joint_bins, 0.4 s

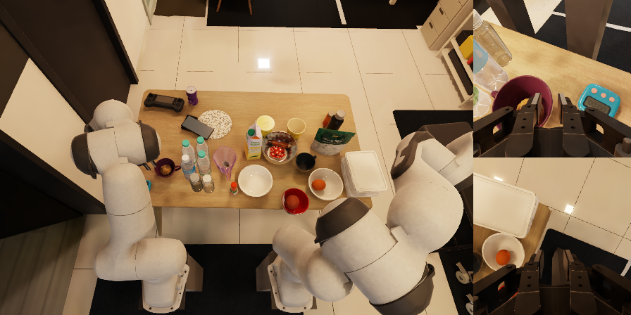R joints -37 -16 -20 -136 -6 121 -30, 242 -635 364, 1 0 -100, -93 -37 0, 26. L joints 4 38 19 -108 -24 102 145, 444 365 111, -49 -43 -76, -50 85 -16, 22. Camera -97 -11 1257, 45 -2 -89, 0 -100 2

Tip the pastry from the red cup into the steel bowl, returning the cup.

128 128 128 128 128 128 128 79 128 134 125 125 125 137 130 65
